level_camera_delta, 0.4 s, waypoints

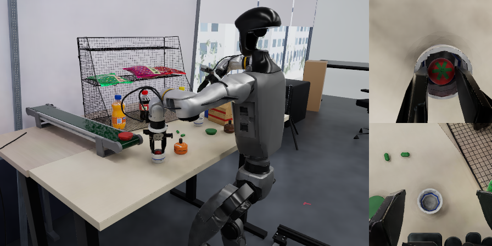R 86 283 1308, -66 71 -25, -35 0 94, 70. L -88 405 898, -3 98 18, 99 1 11, 24. Camera 443, 0 32 95, 100 -1 0

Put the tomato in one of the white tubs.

R474528449508488487467 L500499502500501500515
